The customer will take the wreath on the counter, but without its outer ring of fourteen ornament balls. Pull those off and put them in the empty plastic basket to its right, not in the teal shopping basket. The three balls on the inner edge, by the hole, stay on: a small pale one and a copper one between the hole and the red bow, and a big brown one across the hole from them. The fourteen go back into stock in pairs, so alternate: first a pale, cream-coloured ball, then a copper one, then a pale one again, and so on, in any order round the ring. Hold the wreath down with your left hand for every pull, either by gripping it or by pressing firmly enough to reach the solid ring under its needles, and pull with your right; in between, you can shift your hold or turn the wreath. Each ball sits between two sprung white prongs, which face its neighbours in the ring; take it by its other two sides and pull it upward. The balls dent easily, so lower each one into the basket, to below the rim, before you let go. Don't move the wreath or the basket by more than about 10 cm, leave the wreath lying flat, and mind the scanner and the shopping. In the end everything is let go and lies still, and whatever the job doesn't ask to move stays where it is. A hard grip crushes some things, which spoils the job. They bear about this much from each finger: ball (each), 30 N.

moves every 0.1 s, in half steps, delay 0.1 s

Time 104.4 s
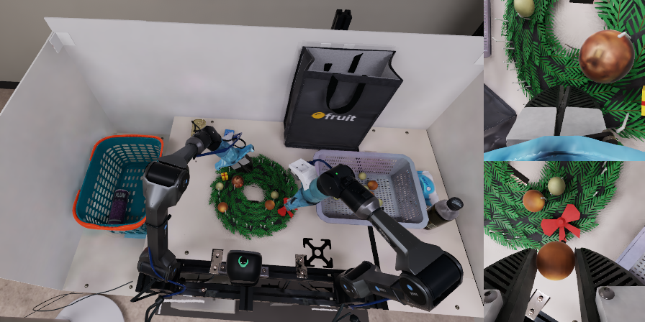C560 R544710334479596518585509552034 L510738379559580496420558485000

R664500528515522483500 L467594474489502519500
R662500530513522483500 L467594474489502519500
R660498534513522483500 L467594474489502519500
R660502534513520483500 L467594474489502519500
R658508532513520483500 L465594474489502519500
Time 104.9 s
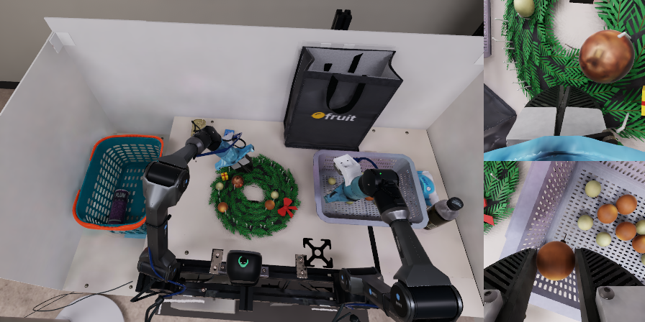C560 R581710341494595530594495533034 L510738379559580496420558485000

R640534529507518488500 L465594474489502519500
R623556526502516492500 L467594474489502519500
R587584520494514498500 L467594474489502519500
R561600515488512501500 L467594474489502519500
R532602508488508503500 L467594474489502519500
